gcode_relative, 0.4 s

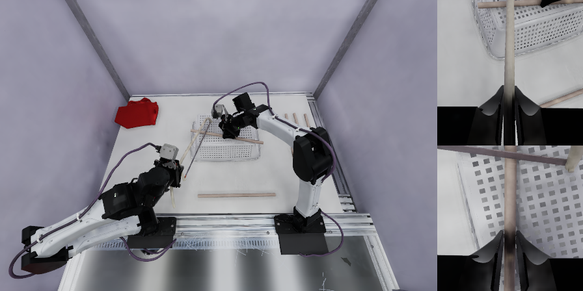R 381 -7 124, 16 69 -71, 97 -23 0, 14. L 175 164 221, 85 -33 -41, -34 -94 6, 10. Camera -114 14 860, 51 1 -86, -1 -100 -2

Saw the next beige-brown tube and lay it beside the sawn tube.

T1 G91 G1 X0.0 Y0.0 Z0.0 A0.0 B0.0 C0.0 S0.0
T2 G91 G1 X33.1 Y-27.2 Z3.5 A0.3 B0.0 C3.5 S0.0
